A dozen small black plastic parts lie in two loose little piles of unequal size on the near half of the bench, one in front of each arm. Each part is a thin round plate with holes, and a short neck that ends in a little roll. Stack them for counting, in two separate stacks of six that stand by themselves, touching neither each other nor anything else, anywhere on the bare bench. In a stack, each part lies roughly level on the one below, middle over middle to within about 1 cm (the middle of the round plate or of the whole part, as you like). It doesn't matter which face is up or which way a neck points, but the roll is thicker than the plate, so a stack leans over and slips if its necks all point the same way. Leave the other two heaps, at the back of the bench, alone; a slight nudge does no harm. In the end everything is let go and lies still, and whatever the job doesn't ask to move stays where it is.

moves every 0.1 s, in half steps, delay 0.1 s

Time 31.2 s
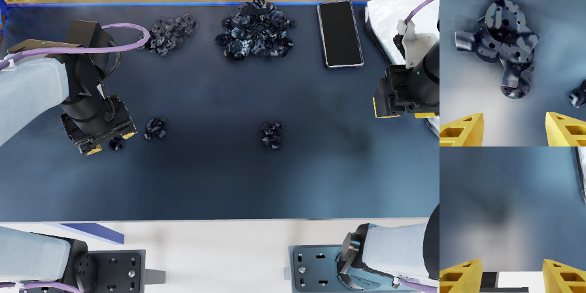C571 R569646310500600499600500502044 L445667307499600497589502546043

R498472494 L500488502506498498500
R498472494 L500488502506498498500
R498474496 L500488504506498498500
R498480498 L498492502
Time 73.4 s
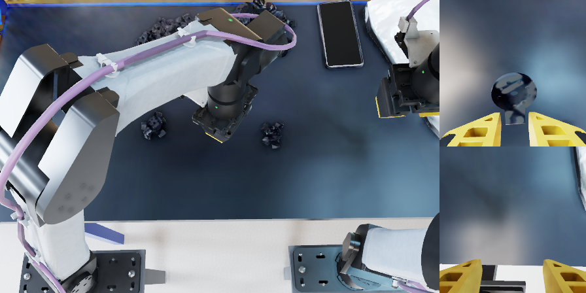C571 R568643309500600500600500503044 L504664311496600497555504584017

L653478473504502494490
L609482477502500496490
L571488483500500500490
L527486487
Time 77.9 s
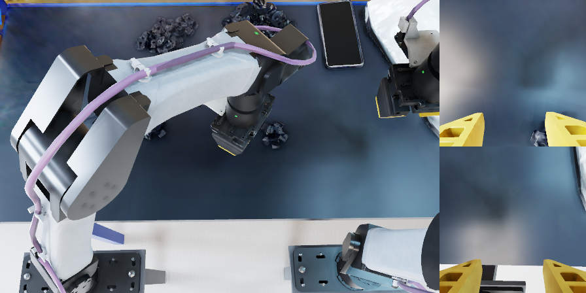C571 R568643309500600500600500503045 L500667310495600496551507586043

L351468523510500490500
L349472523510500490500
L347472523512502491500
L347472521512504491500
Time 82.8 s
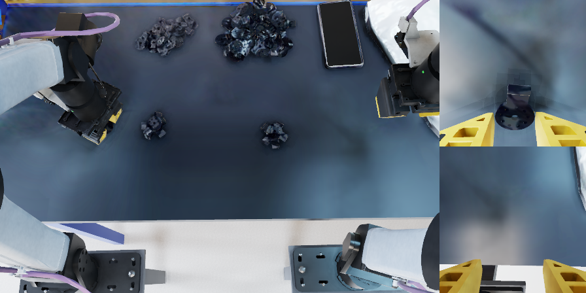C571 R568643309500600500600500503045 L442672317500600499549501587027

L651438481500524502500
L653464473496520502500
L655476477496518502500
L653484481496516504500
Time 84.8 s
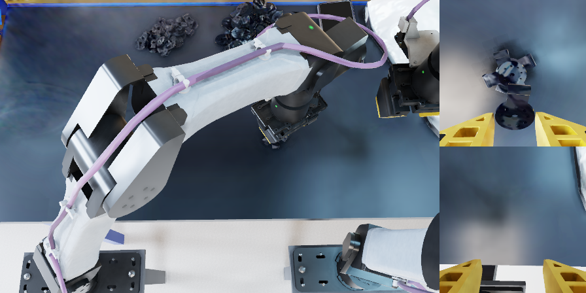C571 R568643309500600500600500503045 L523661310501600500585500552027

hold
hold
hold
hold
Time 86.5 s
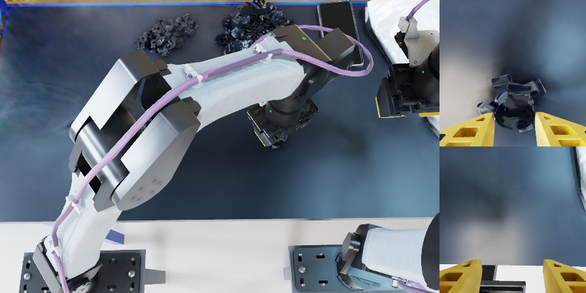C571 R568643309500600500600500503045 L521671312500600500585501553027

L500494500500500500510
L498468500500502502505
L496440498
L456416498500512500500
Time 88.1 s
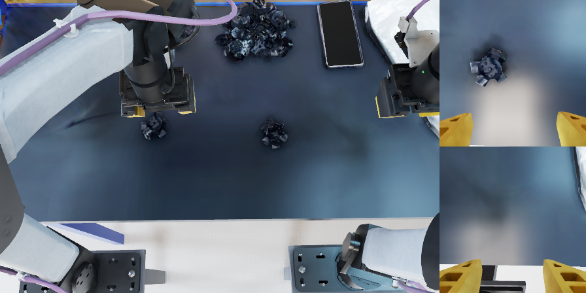C571 R568643309500600500600500503045 L471653316499600501600501505060

L495482482498506498500
L495482484
L497482484
L497484488
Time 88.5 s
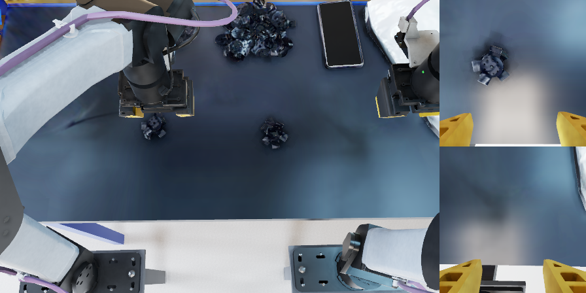C571 R568643309500600500600500503045 L470652315499600500600501502060

L500488490
L502494494
L502500496
hold
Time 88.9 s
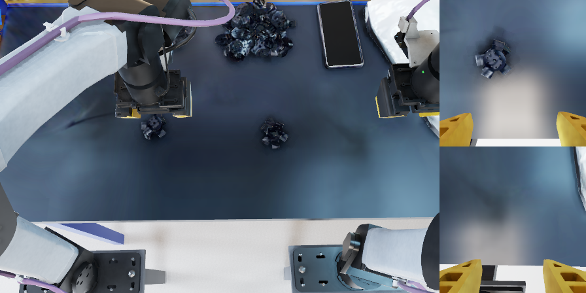C571 R568643309500600500600500503045 L470651313499600501600501502060

hold
hold
hold
hold
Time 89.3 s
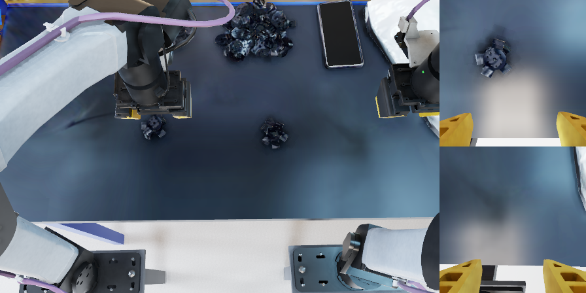C571 R568643309500600500600500503045 L470651313499600500600501502060

hold
hold
hold
hold
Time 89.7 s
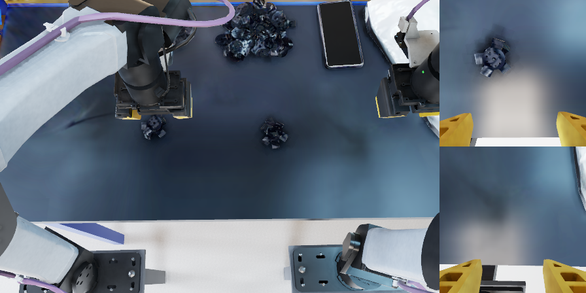C571 R568643309500600500600500503045 L470651313499600500600501502060

hold
hold
hold
hold
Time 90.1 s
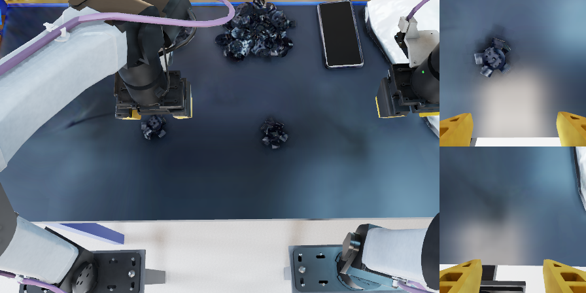C571 R568643309500600500600500503045 L470651313499600500600501502060

done
